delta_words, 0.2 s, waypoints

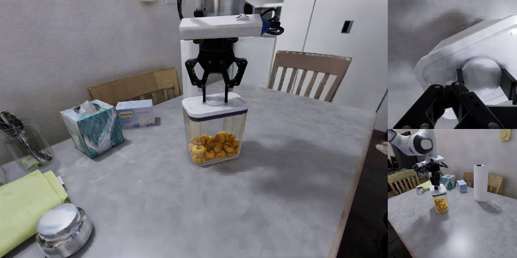R 49 180 444, 1 100 -2, -99 1 14, 50. Camera 357, -1 52 85, 100 3 0

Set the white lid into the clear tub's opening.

R right 2 down 5 near 1 tipaway 1 cw 1 close 40
